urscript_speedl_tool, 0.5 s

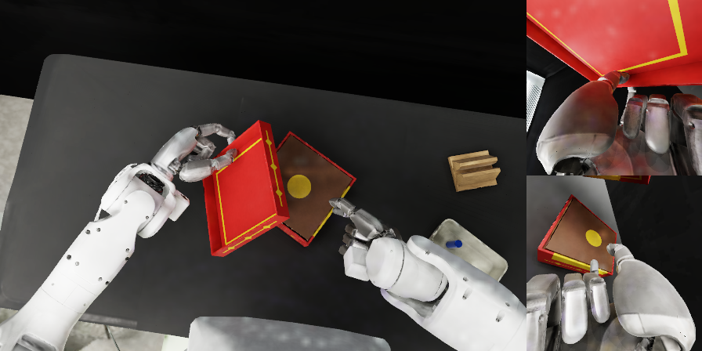R 140 891 108, -75 37 55, -26 -93 27, 34, tips -51 -73 197, -47 -115 197, -26 -77 96, -8 -80 90, 10 -87 79. L -54 862 222, 94 34 7, -19 35 92, 3, tips -41 90 187, -41 99 187, -25 79 99, -6 81 93, 14 87 84. Camera 1030, 0 98 19, 100 0 0

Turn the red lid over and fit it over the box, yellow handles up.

speedl(in_tool([0.000, 0.000, 0.000, 0.00, 0.00, 0.00]), a=5) # right
rq_move(159) # right
set_thumb([0.000, 0.000, 0.000]) # right
set_index([0.000, 0.000, 0.000]) # right
set_middle([0.000, 0.000, 0.000]) # right
set_ring([0.000, 0.000, 0.000]) # right
set_little([0.000, 0.000, 0.000]) # right
speedl(in_tool([-0.153, -0.113, -0.043, 0.23, -0.91, -0.17]), a=5) # left
rq_move(255) # left
set_thumb([0.000, 0.000, 0.000]) # left
set_index([0.000, 0.000, 0.000]) # left
set_middle([0.000, 0.000, 0.000]) # left
set_ring([0.000, 0.000, 0.000]) # left
set_little([0.000, 0.000, 0.000]) # left
